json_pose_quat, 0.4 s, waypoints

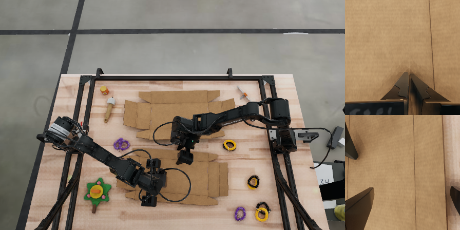R -43 -7 35, -42 45 -79, 87 -6 -50, 80. L -166 71 15, -5 -49 -87, -100 8 2, 1. Camera -301 6 1047, 41 1 -91, 0 -100 -1
{"right": {"position": [-0.043, -0.007, 0.035], "rotation": [0.326, -0.728, -0.603, 0.019], "gripper": 0.080}, "left": {"position": [-0.166, 0.071, 0.015], "rotation": [0.191, 0.659, -0.709, 0.165], "gripper": 0.001}}

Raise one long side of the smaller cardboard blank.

{"right": {"position": [-0.054, -0.007, 0.039], "rotation": [0.325, -0.728, -0.603, 0.019]}, "left": {"position": [-0.165, 0.073, 0.011], "rotation": [0.183, 0.659, -0.711, 0.162], "gripper": 0.002}}
